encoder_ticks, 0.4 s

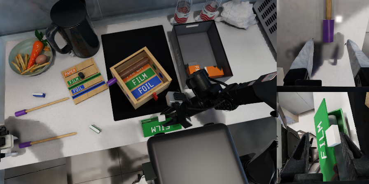R joints 26 100 -39 -7 43 -36, 230 -81 105, -10 81 -57, 91 -16 -38, 37. L joints 42 120 -83 54 -26 136, 276 493 52, -1 -31 -95, -100 2 0, 43. Camera 162 40 743, 29 -7 -96, -24 -97 0
2346,3187,1603,1973,2537,1640,37,2523,3412,1109,2658,1754,3591,43

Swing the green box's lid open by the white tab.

2407,3109,1719,1895,2503,1556,36,2523,3412,1109,2658,1754,3591,44
